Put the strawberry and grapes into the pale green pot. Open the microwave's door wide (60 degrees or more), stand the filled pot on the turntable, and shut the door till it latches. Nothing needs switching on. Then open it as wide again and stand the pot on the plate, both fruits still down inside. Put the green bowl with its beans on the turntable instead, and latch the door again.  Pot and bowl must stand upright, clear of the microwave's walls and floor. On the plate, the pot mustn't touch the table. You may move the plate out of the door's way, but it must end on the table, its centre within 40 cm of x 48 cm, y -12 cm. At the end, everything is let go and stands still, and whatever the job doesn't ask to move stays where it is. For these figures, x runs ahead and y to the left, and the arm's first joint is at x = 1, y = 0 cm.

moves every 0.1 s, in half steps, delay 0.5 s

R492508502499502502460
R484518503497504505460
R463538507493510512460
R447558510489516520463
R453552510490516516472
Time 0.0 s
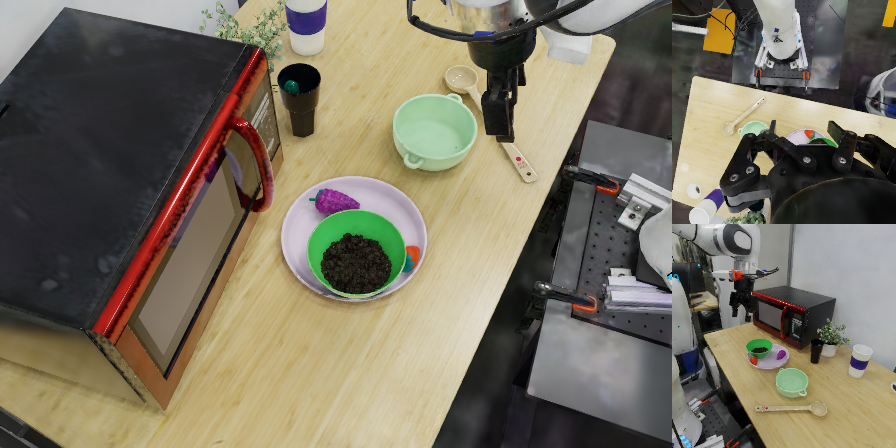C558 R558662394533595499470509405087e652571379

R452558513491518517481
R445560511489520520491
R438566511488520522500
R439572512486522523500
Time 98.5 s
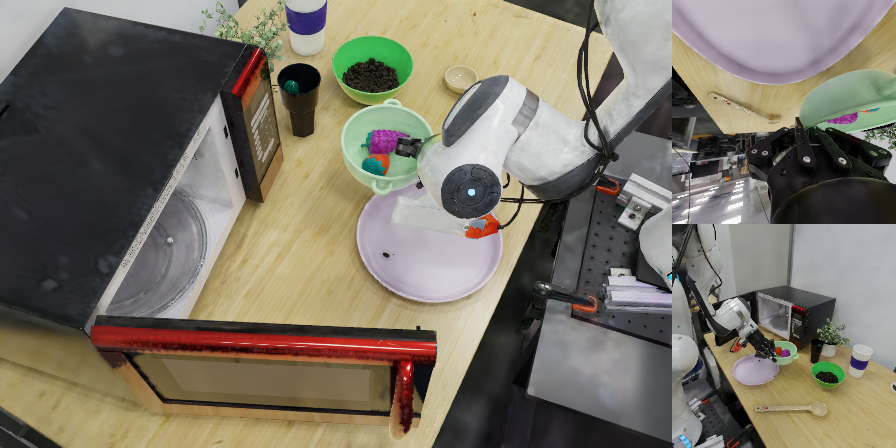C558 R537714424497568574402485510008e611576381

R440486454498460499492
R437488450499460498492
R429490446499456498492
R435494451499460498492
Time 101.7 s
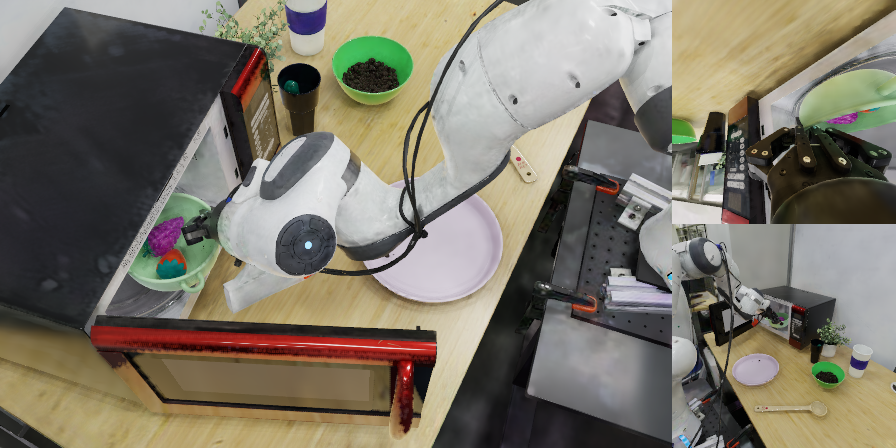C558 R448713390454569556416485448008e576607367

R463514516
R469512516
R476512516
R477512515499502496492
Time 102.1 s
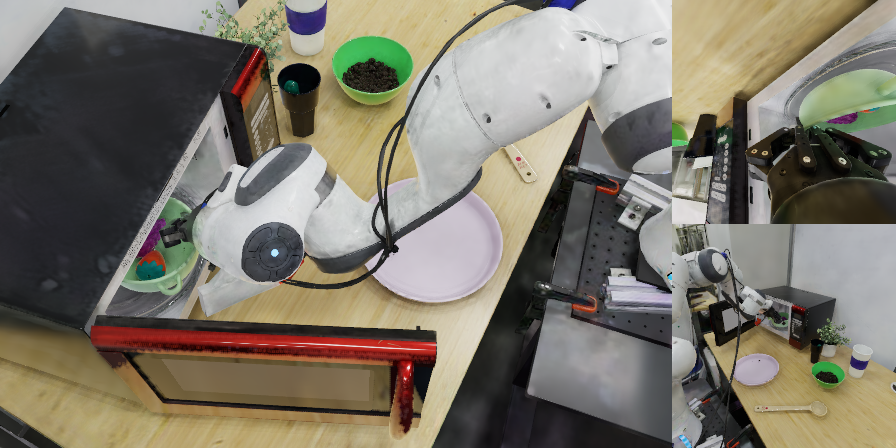C558 R442715391455568557414485450008e572613367

R479512515
R484512515
R486510515
R490506516
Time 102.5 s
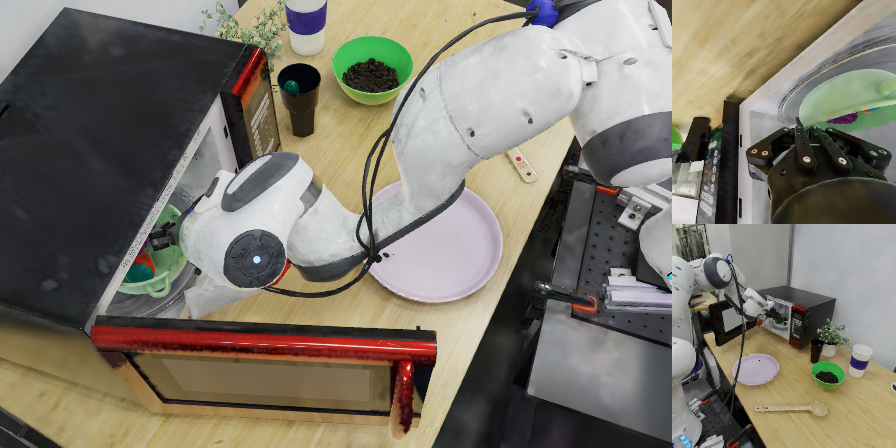C558 R437718391455568558414485451008e569619367

R492504515
R494504514
R496504514
R496504514
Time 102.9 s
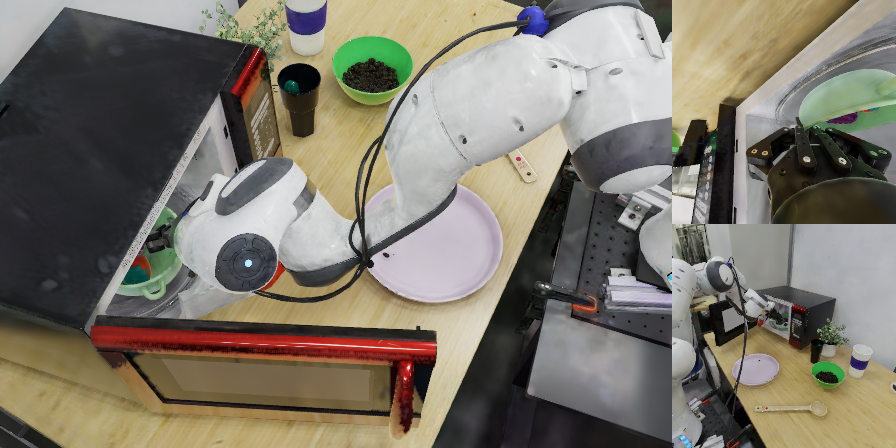C558 R436720391456568558413485452008e568622368

R496504514
R496504514
R497504511
R500504506
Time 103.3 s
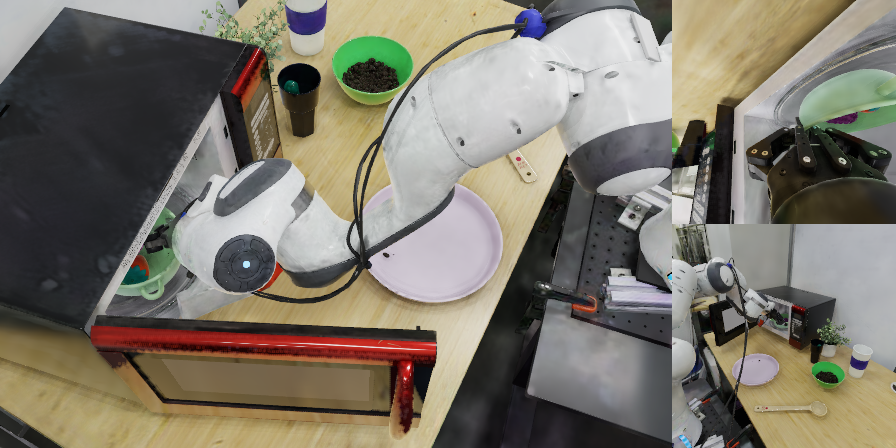C558 R435720392456568558413485452008e568623368

hold
R501504498
R503504497
R503504497
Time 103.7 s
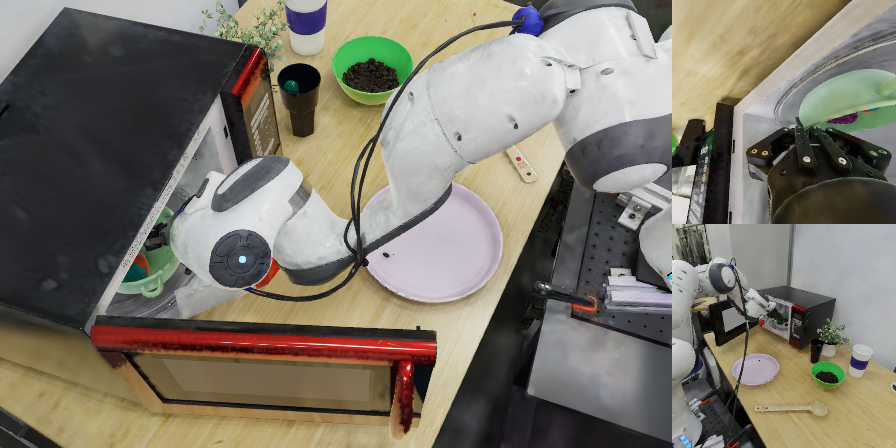C558 R434720393457569558413486452008e567623369

R503502497500500500526
R503502497500500500526
R503500495500500500525
R503494497501500502516
R504482493501500502507
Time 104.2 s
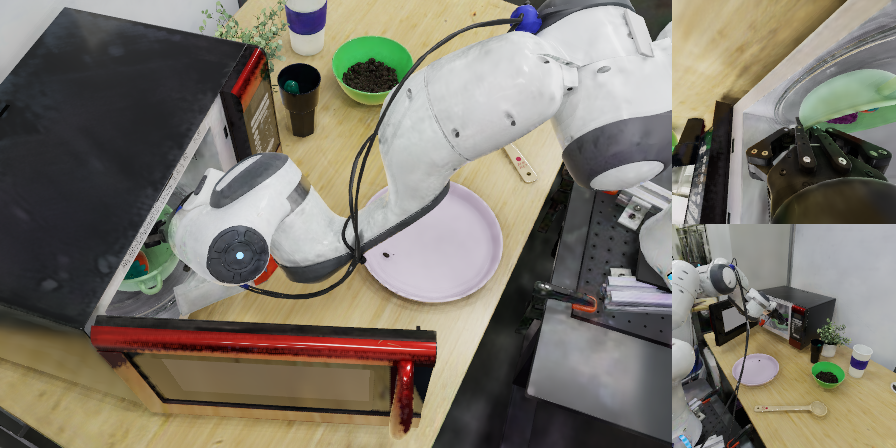C558 R434720394457569558413486452008e567623370

R509474487
R521456473
R532438461
R560418456
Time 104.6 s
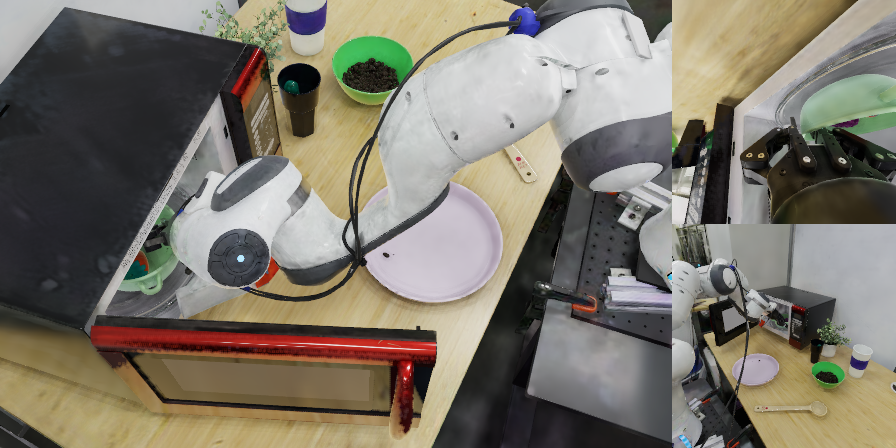C558 R435722393458569558413487452031e567624369

R588404460
R621396473
R647394488
R626418503
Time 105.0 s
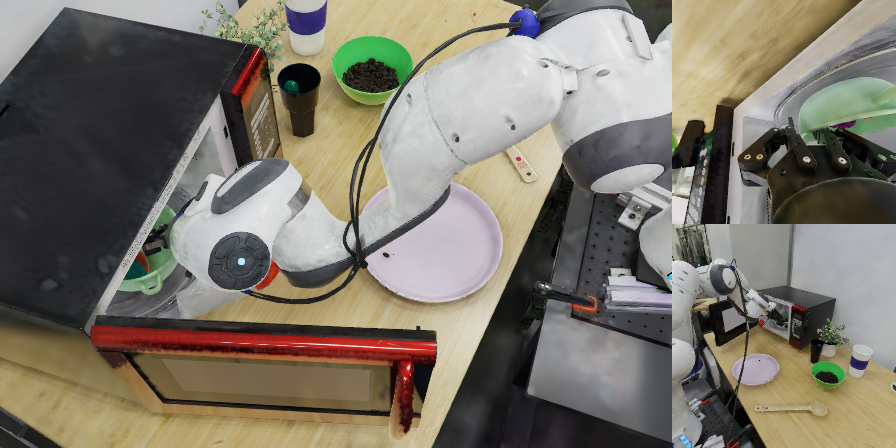C558 R435721390457569558414487451034e568622368

R640420505498504499500
R649418507493506498500
R659406499489510497500
R629422498489508499500
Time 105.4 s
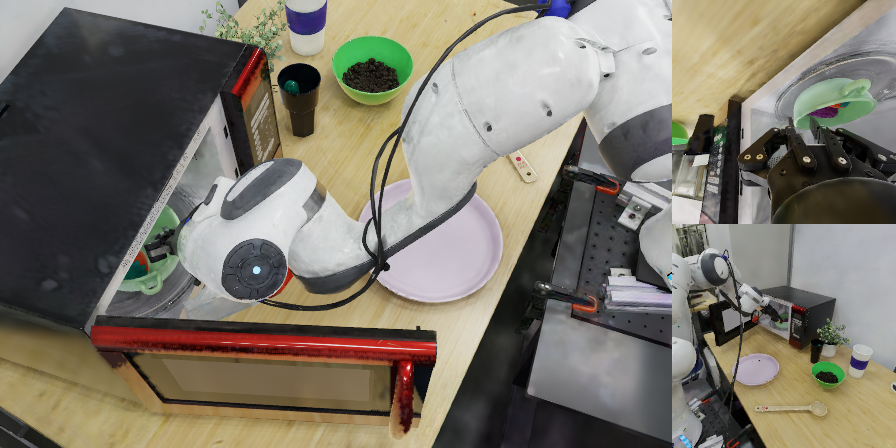C558 R443710383456569558414487451034e574611366

R633416490484510496500
R640414484477514492500
R649404475471518488500
R621422479476512491521
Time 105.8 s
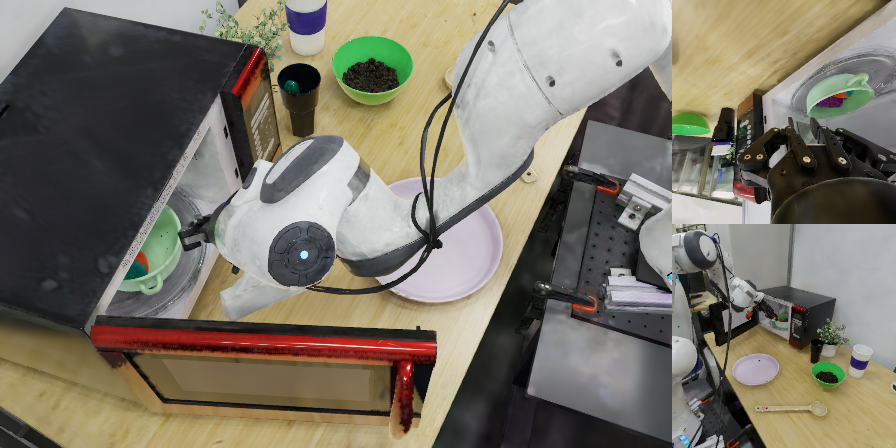C558 R458700383459571557413487453034e585596367

R621420471476512491521
R625424464474514489518
R616432450473516487510
R605436439473516487500
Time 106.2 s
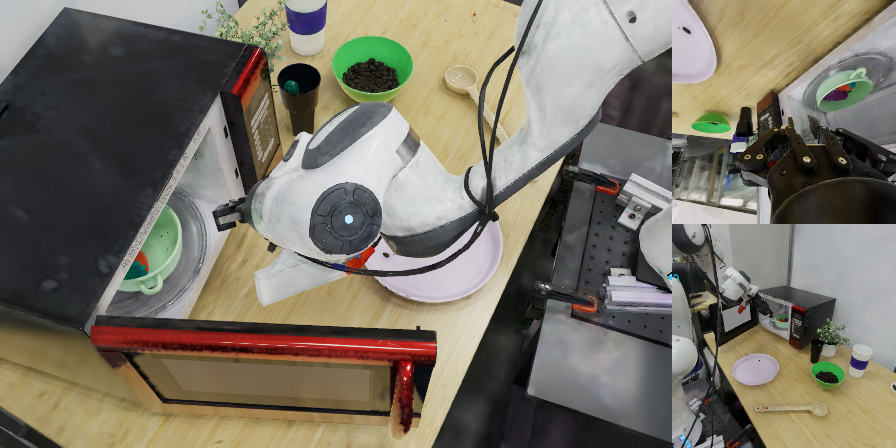C558 R472689380465577553409486460034e597585371

R591444434476516489500
R579454432478516488500
R570460428480516489500
R561460427480516489500
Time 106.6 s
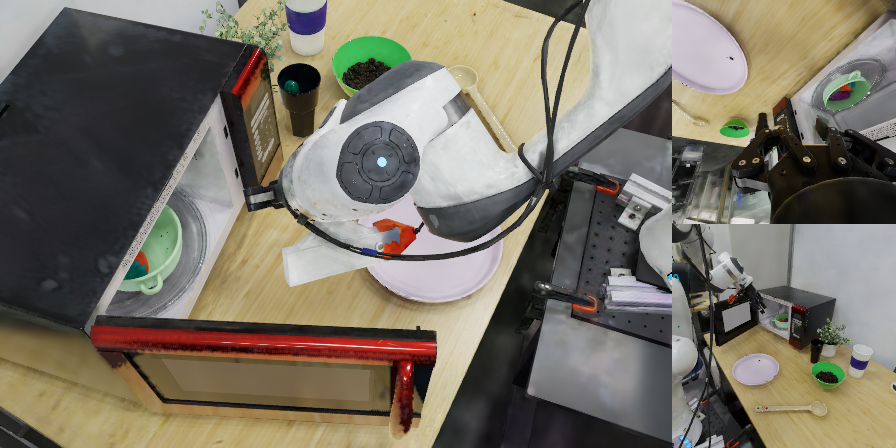C558 R485678374473585546406486469055e609578376

R544466447486512494500
R540464448486514494500
R541464443486518494500
R546460431483520493500
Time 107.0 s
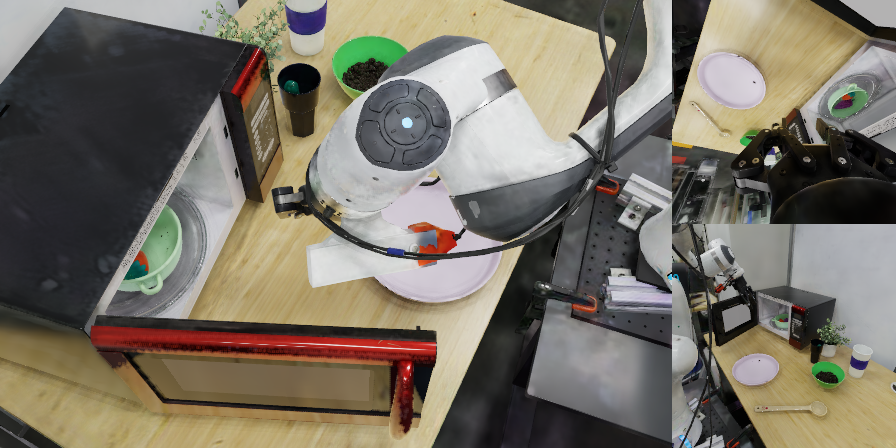C558 R497671363482591537403489478055e616575377

R536464447486518496500
R535468443488516495500
R536472439488518495500
R538472426486520496500
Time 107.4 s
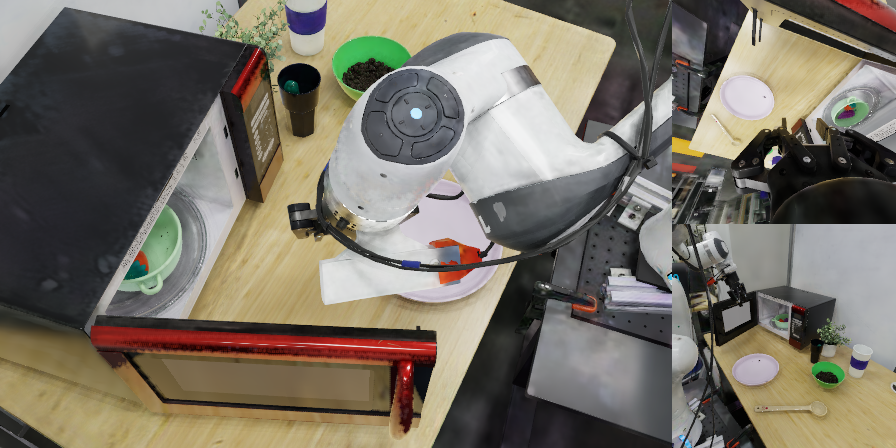C558 R502667352488595530402493483055e618574377

R529478443491516499500
R525484440493516498500
R524490434493518498500
R522494422491518499500
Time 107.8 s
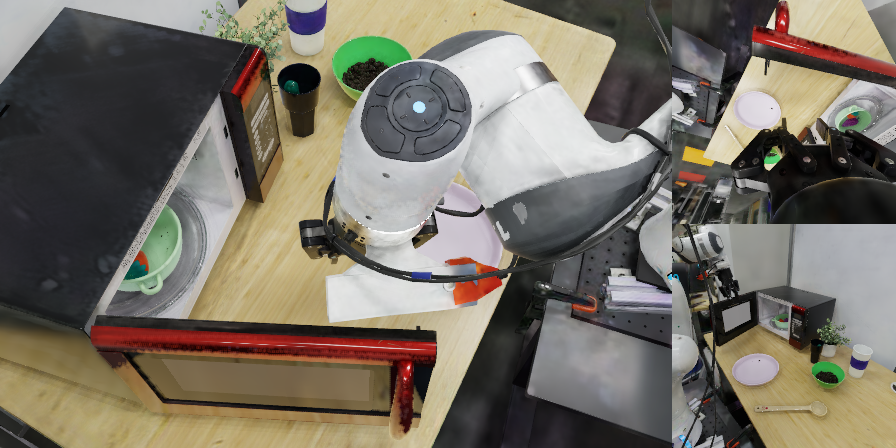C558 R507664342494597523401496489055e618574376

R515496439496516499500
R514500437496516499500
R514502431495516497500
R516504422493518498500
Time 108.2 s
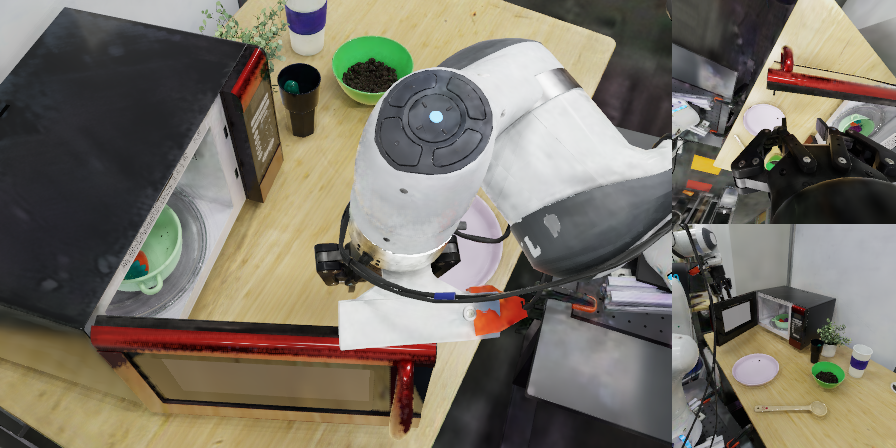C558 R512661331497598518400498494055e618574374

R514522424495518497500
R514542429496516499500
R506538452498514501500
R498552471499512502500
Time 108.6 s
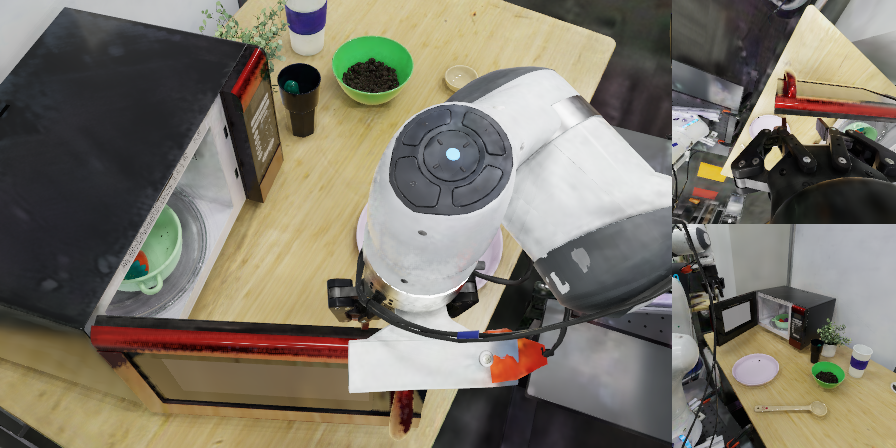C558 R515662320499599514400499498055e617575371

R491556486497510503500
R492558494497510505500
R496546499497510505500
R497540505499510504500
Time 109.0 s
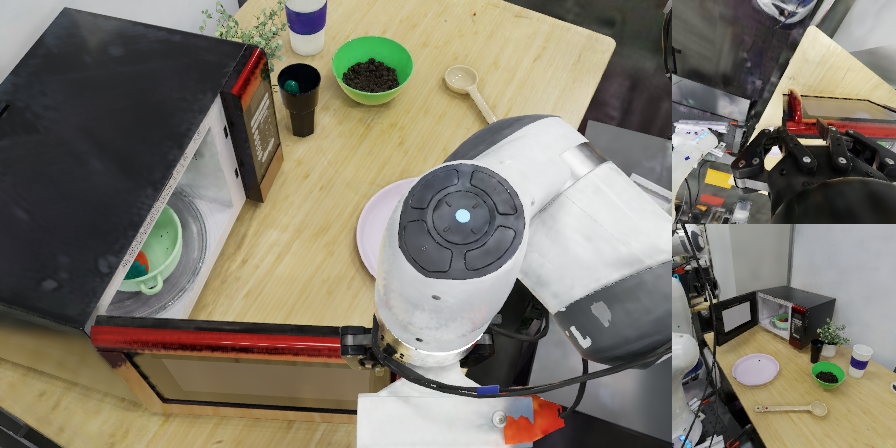C558 R518667309502599512400502502055e614577368

R500532506497508505500
R500528506497508505500
R500526506497508505500
R499524509497508505500
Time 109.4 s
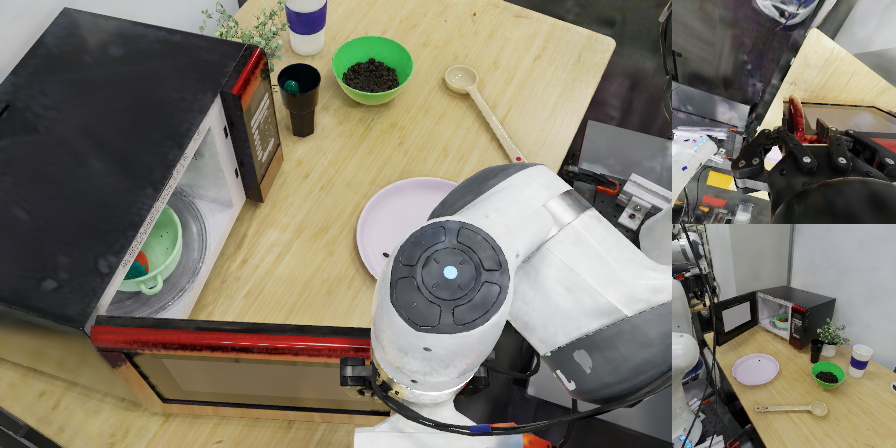C558 R518674306502599511400502503055e612578365

R499520509497508505500
R499518509497508505500
R499518509497508505500
R499516509497510505500
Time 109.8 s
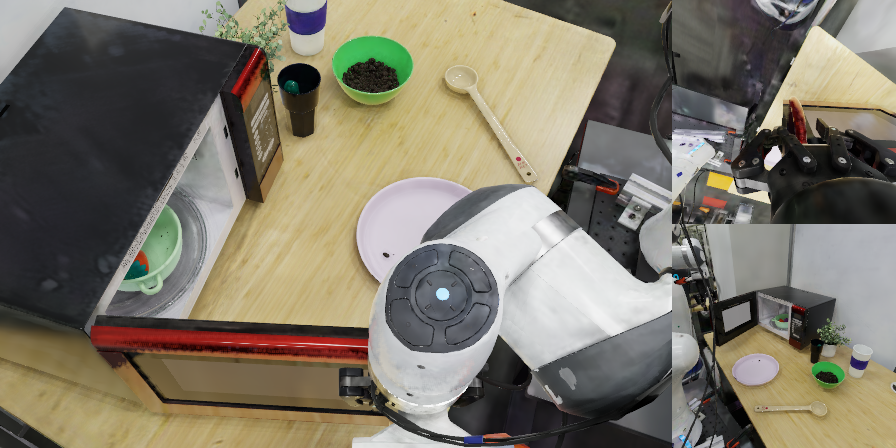C558 R518680306503599511400502503055e610579364

R499512509499510504500
R497508509499508504500
R497504509497508505500
R496500507497508505500
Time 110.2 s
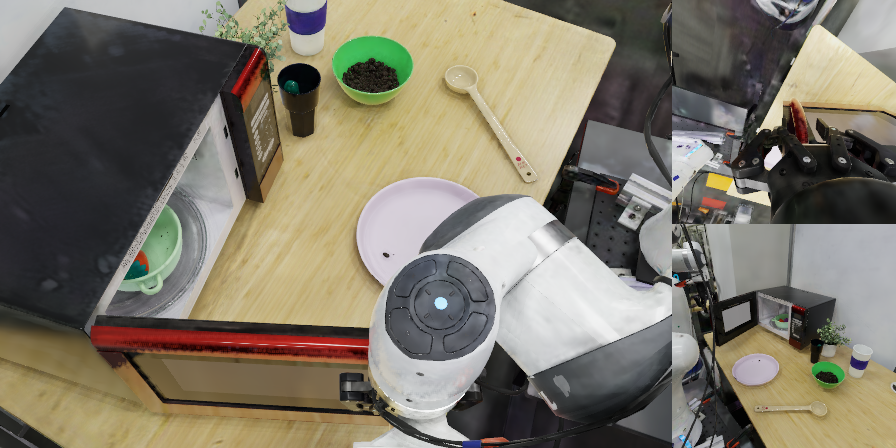C558 R518683306502599511400502503055e610580364

R497500509497508505500
R497500509497508505500
R499500509499506504500
R504498507
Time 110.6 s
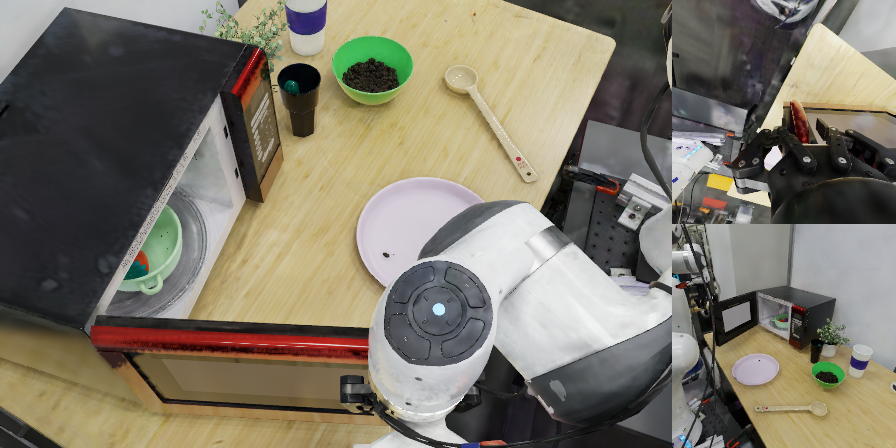C558 R518684306503599511400502504055e609580364

R506494505
R507492502
R507492502
R504494501
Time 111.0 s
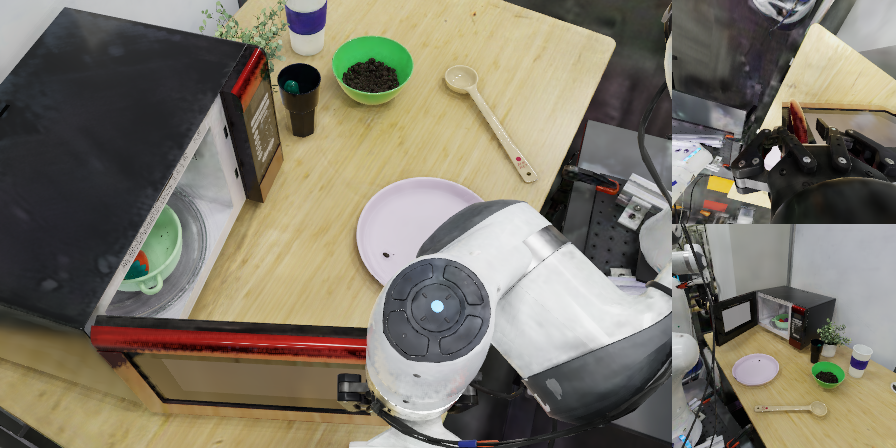C558 R517685306502599511400501506055e609580364

hold
hold
R496502501
R496502501
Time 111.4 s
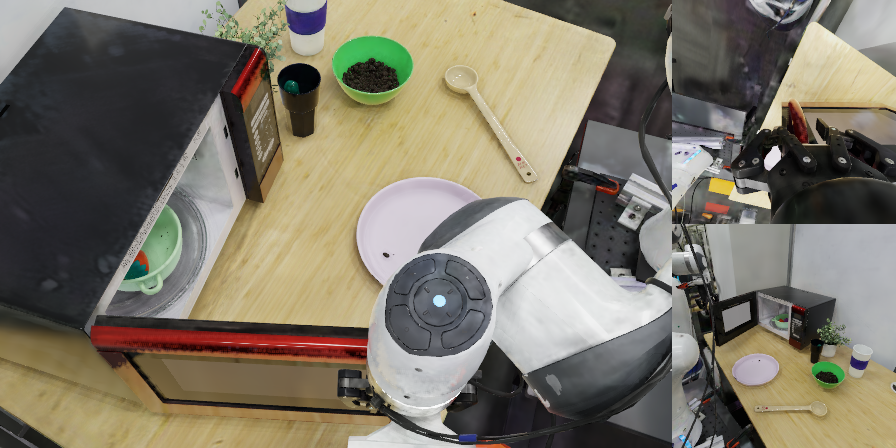C558 R517685307501599510400500507055e610580364

R496502501
R496502501
R496502501
R496502501
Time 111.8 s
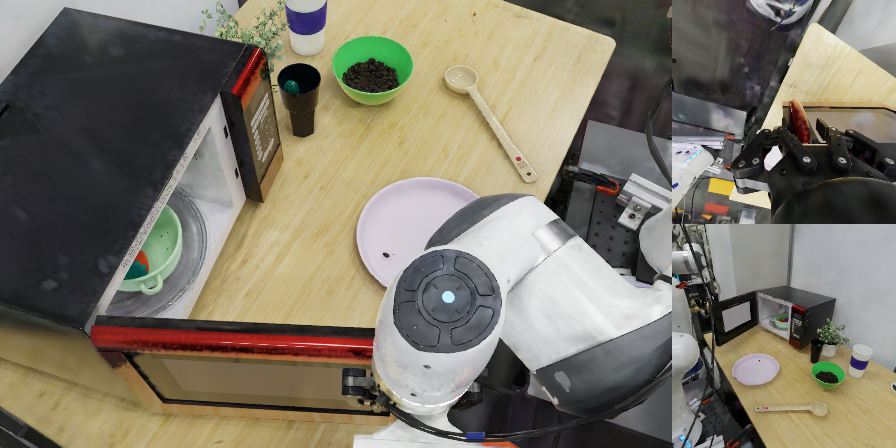C558 R518684307501599511400500507055e611579365

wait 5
R498502499500500500460
R498502499500500500460
R498502499500500500460
R498502499500500500460
R498500499500500500467
R498500499500500500476
R498500499500500500476
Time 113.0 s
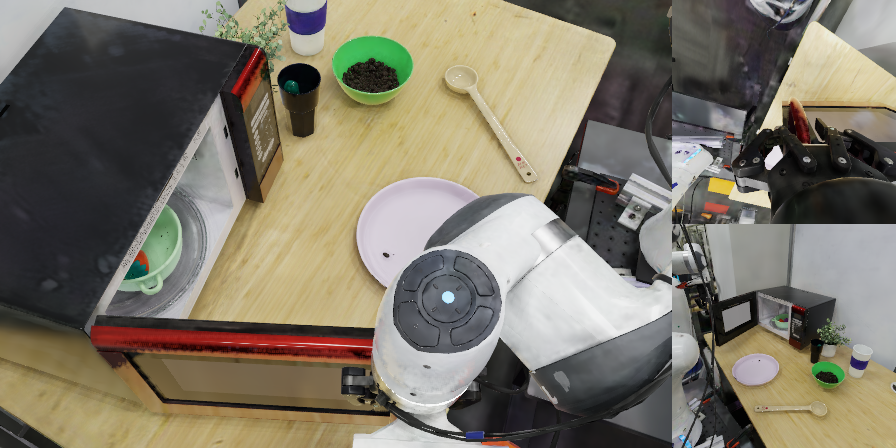C558 R518684307501599511400500507043e611579364

R498500499500500500476
hold
hold
hold
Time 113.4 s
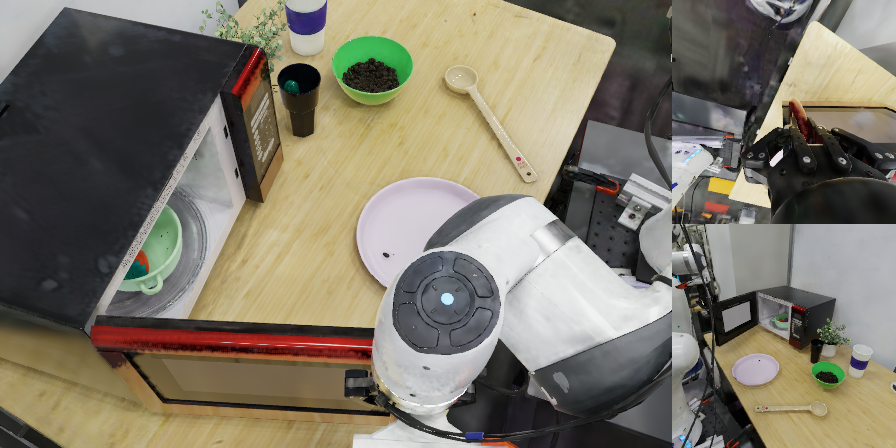C558 R518684307501599511400500507024e611579365

hold
R499500511500496500490
R501500523500492500490
R504500553500482500490
R507500584500472500490
R509500589498470501490
R505500603499468502490
R501500611497466503490
R498500618497464503490
R495500594497472505490
R491500593497472505490
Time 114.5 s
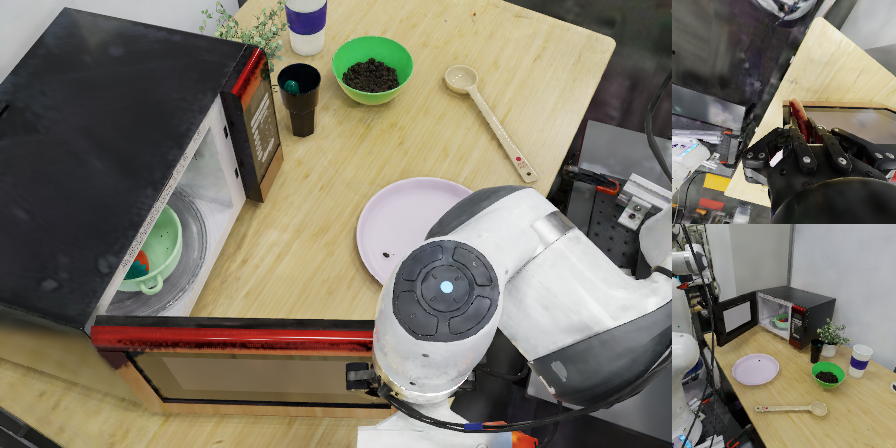C558 R519684311501599511400501501024e612578366

R487500594497472505490
R484500603497468505490
R484500582497474505490
R478500584498474507490
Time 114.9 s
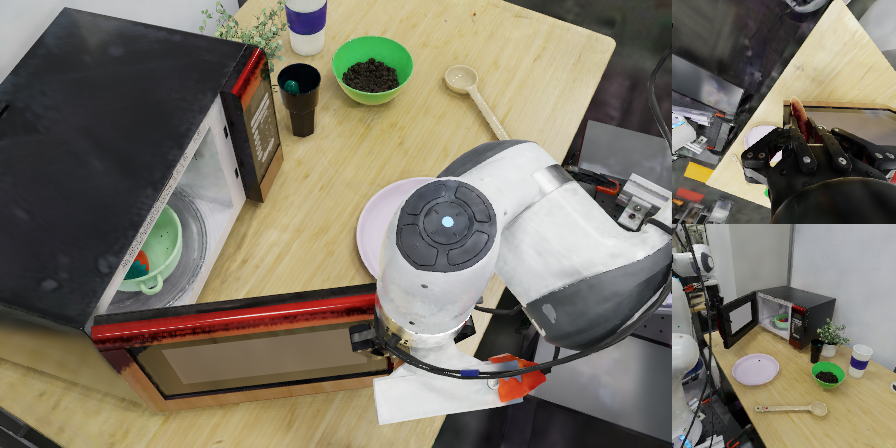C558 R520685326501599511401503484024e616575372

R475500587498472507490
R471500595498468507490
R475500575495476506490
R469500575495474506490
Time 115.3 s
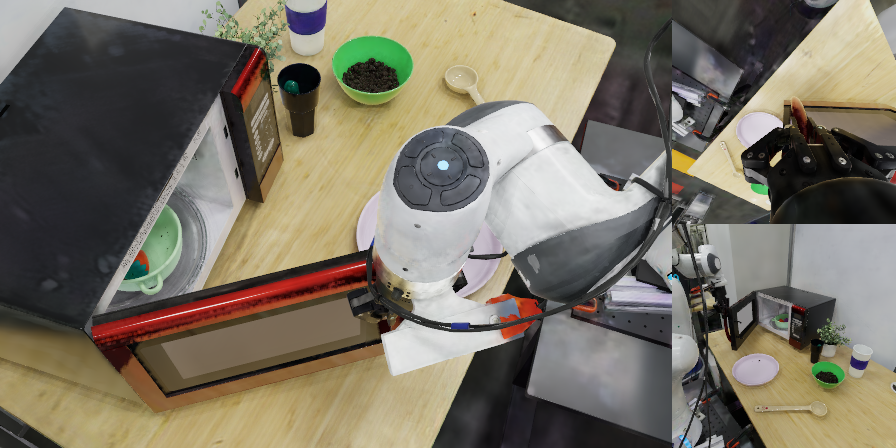C558 R519685338500599511405503470024e619574377

R465500576495474506490
R461500583495470506490
R467500562495476506490
R462500562497476505490
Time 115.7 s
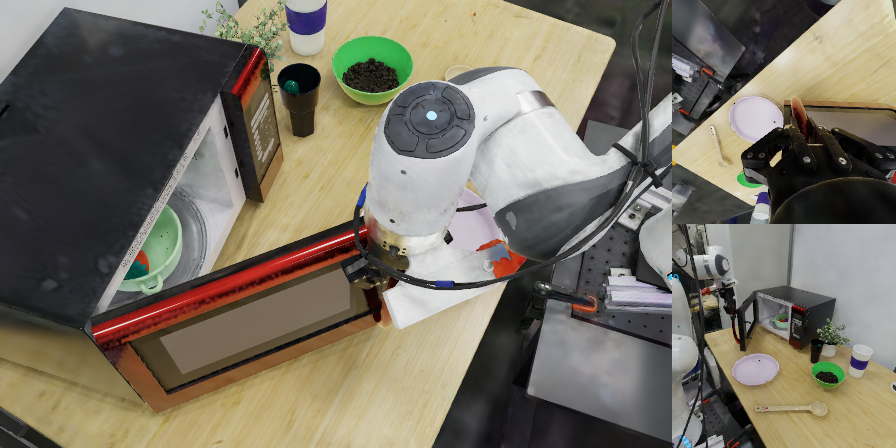C558 R516685348498599511409503459024e621573379

R461500562497474505490
R453500571497470503490
R462500554497476503490
R456500553496476501490
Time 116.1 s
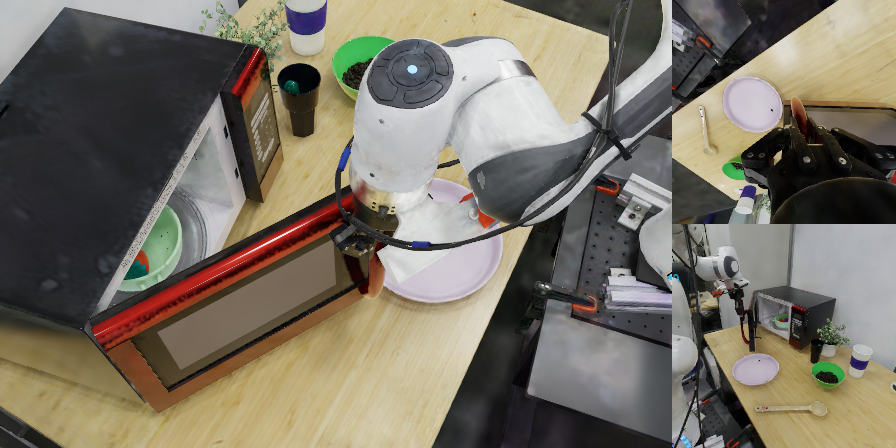C558 R511685362496599510416503445024e620573382

R452500555496474499490
R442500564496470499490
R455500550496476499490
R450500549498476499490
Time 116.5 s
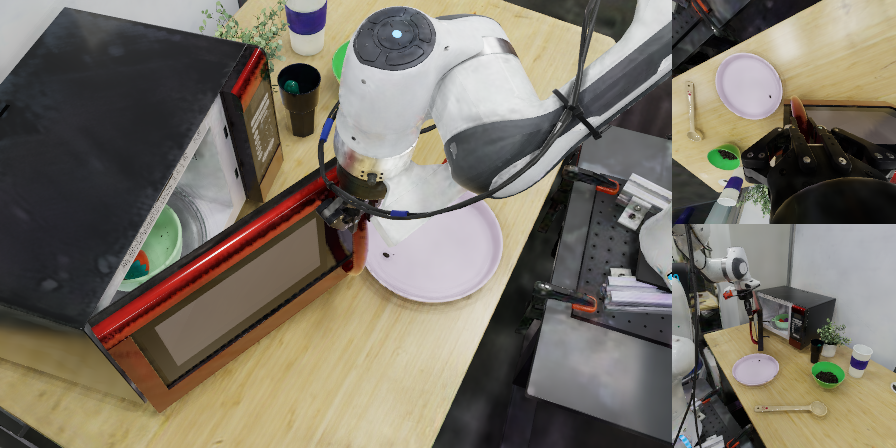C558 R505686372493599510424501435024e618573383

R444500551498474499490
R434500558498468499490
R445500544498474499490
R441500545498474499490
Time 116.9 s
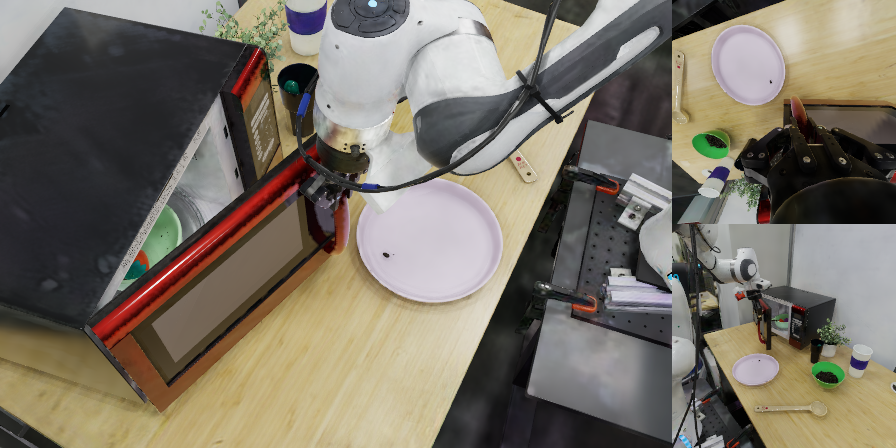C558 R498686381492599508434501425024e614575383

R434500545498472499490
R432500546497470497490
R432500544497470497490
R438500538497474497490
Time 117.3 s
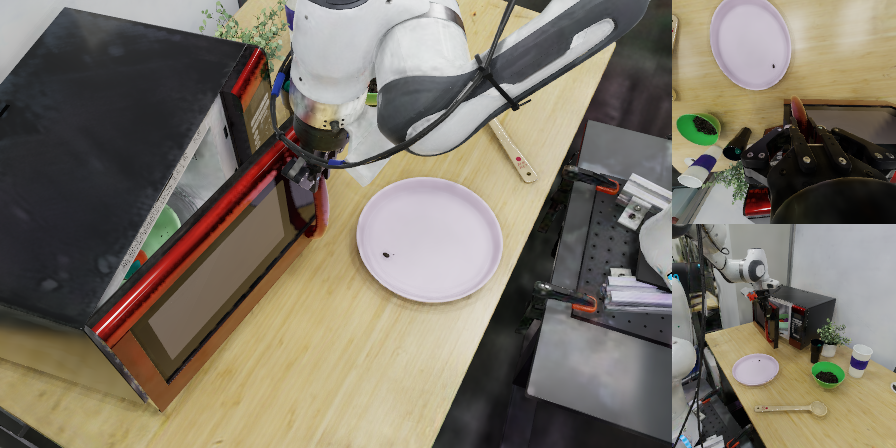C558 R491687389491599507444500417024e608577382

R447500531498478494490
R455500524499482496490
R455500524499482498490e464524517
R458500521498484499490e468522518
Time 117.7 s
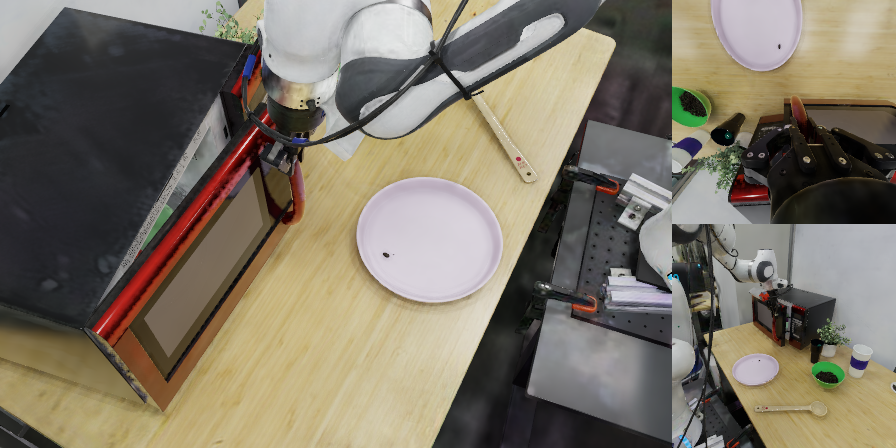C558 R481687396489599506455500411024e601581382

R465498517498488499490
R480498508497492497490
R490498503497494497490
R490498503497494497490
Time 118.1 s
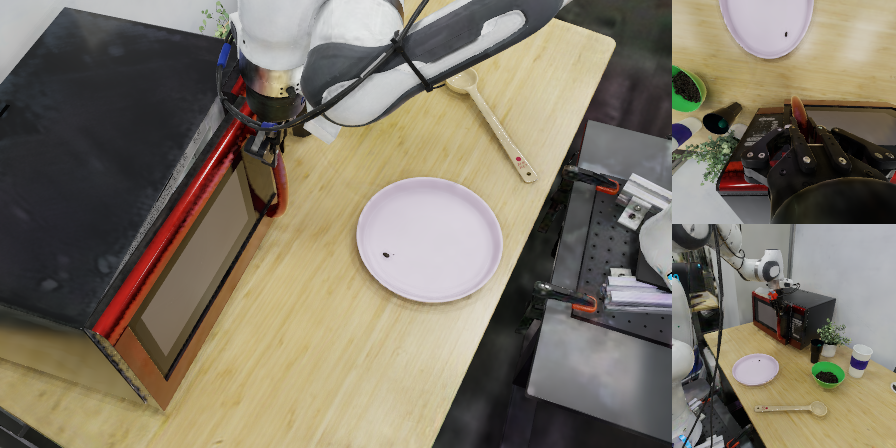C558 R476687399490599505463501407024e596584383

R490498503497494497490
R490498503498494499490
R490498503498494499490
R490498503498494499490
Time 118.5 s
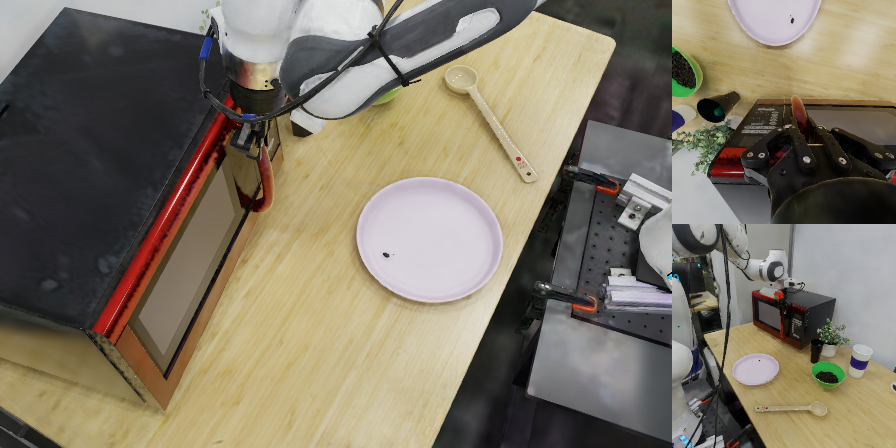C558 R472687402489599505467501406024e592586384

R492498502498496499520
R494498502498496499520
R499498498498498499520
R507498496498500499513
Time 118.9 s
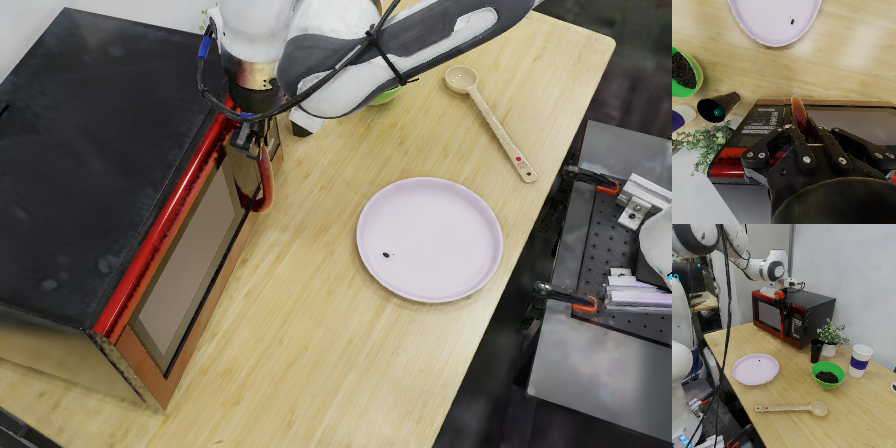C558 R472687402490599505467501406024e592587384

R509498495
R509496495
R509496495
R509496495
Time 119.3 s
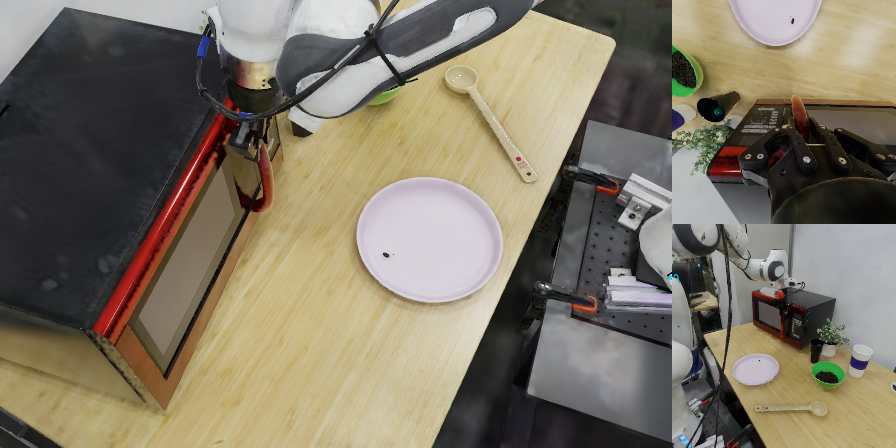C558 R471687402490599505467501405035e592587384

R509496495
R509496495
R510496497
R508496500
R508496498
R508496498
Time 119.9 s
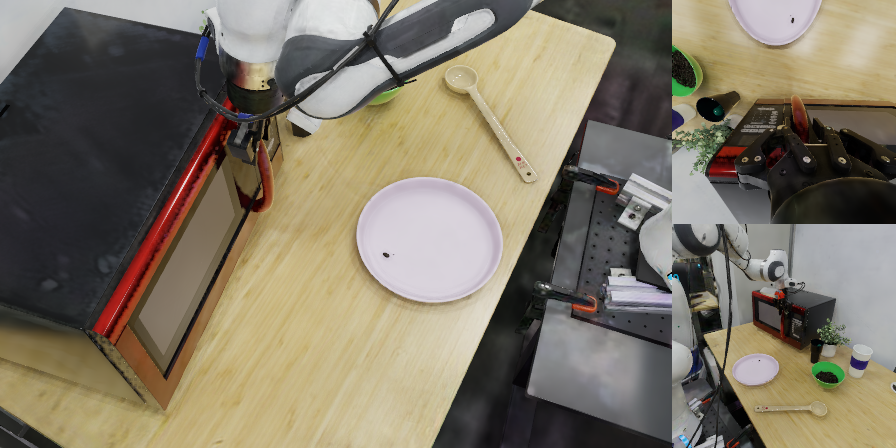C558 R471688402490599505468501405044e592587384

R507496496
R506498498
R504500499
hold
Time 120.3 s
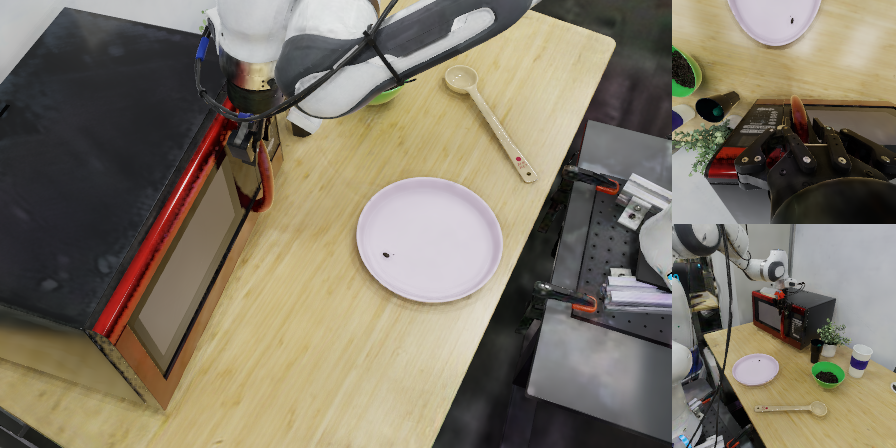C558 R471688402490599504468501405044e592587384

hold
hold
hold
hold
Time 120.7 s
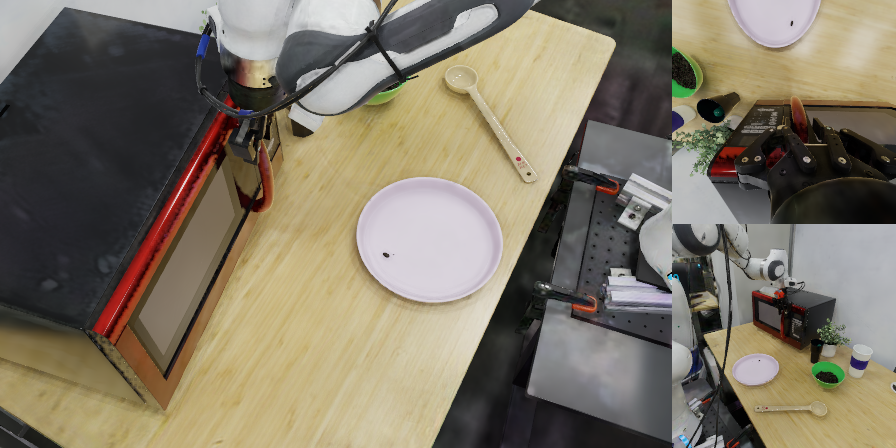C558 R472687401491599504467501405044e592587385

hold
R498500501500500500460
R498500501500500500460
R498500501500500500460
R498500501500500500469
R498500499500500500477
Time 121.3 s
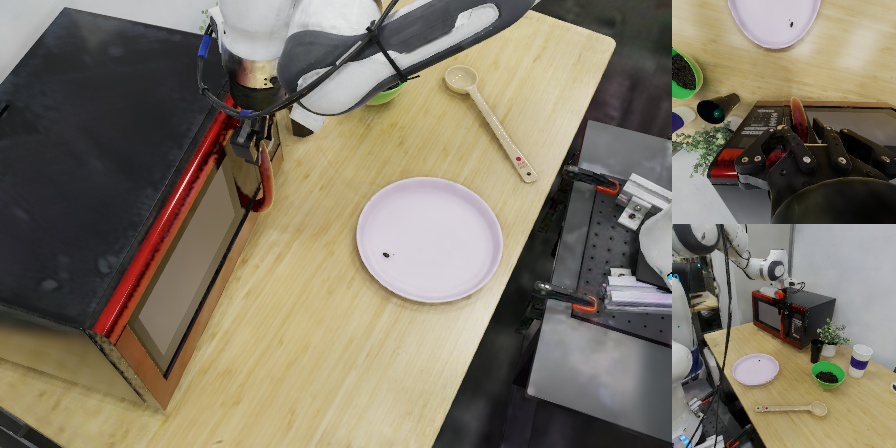C558 R472687401491600504467500405044e592586385

R498500499500500500477
R498500499500500500477
hold
hold
